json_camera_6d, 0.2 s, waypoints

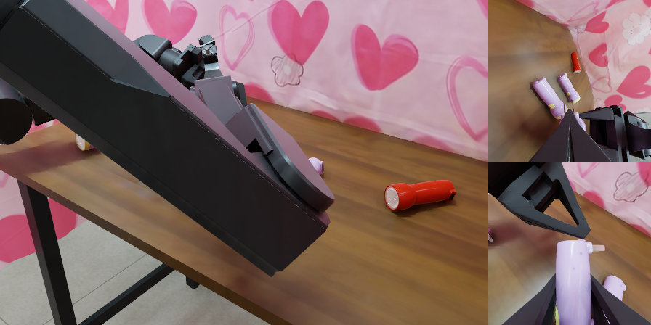R -47 -95 938, -1 6 100, 99 -15 2, 36. L -47 -148 976, 86 46 -22, 5 -51 -86, 0. Camera 469, 0 -88 -48
{"right": {"position": [-0.047, -0.095, 0.938], "rotation": [-0.155, -0.986, 0.059, 0.988, -0.154, 0.018], "gripper": 0.036}, "left": {"position": [-0.047, -0.148, 0.976], "rotation": [0.508, -0.728, 0.460, 0.048, -0.509, -0.859], "gripper": 0.000}}

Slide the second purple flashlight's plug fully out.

{"right": {"position": [-0.046, -0.107, 0.937], "rotation": [-0.150, -0.988, 0.024, 0.989, -0.150, 0.011], "gripper": 0.000}, "left": {"position": [-0.047, -0.165, 0.982], "rotation": [0.509, -0.728, 0.459, 0.046, -0.509, -0.859], "gripper": 0.000}}
